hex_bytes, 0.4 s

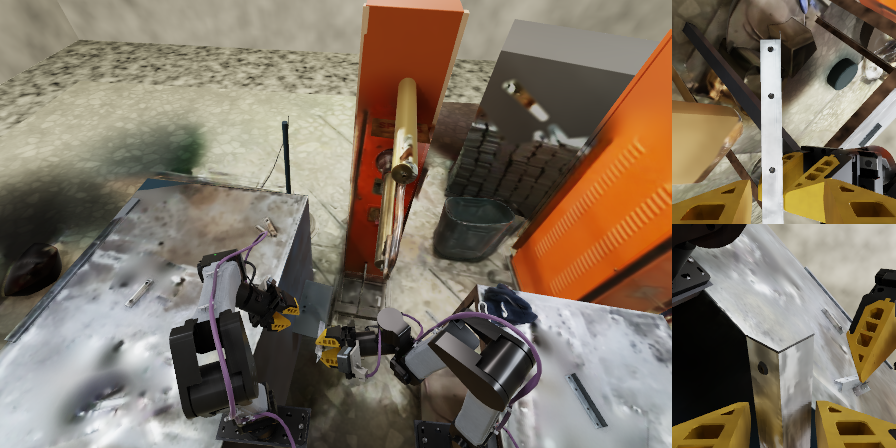R -22 750 246, -99 12 -7, -13 -72 68, 26. L -100 722 315, 71 71 -3, 61 -59 53, 27. Camera 852, 1 76 65, 100 -2 0

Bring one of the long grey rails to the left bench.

7F37EE88B85B8E9774FFF7FF7FA7FF808803802B5C
